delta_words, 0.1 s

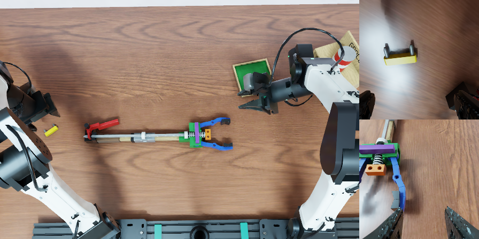R 151 800 337, -82 57 0, 0 -1 100, 38. L -428 829 291, 14 99 -9, 84 -7 53, 69. Camera 905, -3 94 33, 100 4 0

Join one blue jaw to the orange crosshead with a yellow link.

R right 0 tipaway 0 open 1 L left 13 down 19 near 3 tipnear 3 ccw 5 tipleft 2 close 1
